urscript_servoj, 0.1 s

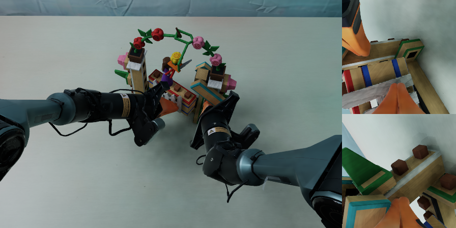R joints 48 105 -36 68 -45 93, 352 -121 82, 86 -2 -50, -42 52 -75, 0. L joints -28 116 -58 73 -41 48, 353 -27 77, 28 -81 -51, -16 49 -86, 0. Camera -11 -3 706, 48 -3 -88, -2 -100 2
servoj([0.8375, 1.8307, -0.6315, 1.1860, -0.7847, 1.6276]) # right
rq_move(255) # right
servoj([-0.4850, 2.0321, -1.0062, 1.2704, -0.7098, 0.8360]) # left
rq_move(255) # left

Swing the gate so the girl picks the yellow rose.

servoj([-0.4942, 2.0457, -1.0520, 1.2806, -0.7030, 0.7949]) # left
